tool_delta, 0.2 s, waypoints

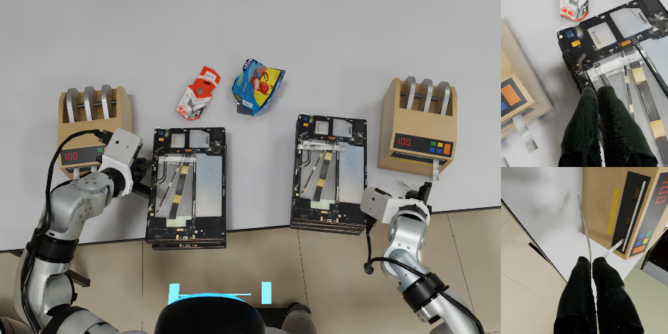R 328 834 301, 38 68 63, 13 -71 69, 0. L -197 789 348, 27 73 63, 91 1 -41, 0. Camera 944, 1 92 40, 100 -1 0

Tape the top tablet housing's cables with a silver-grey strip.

R538534467491516486499 L500500500500501499500
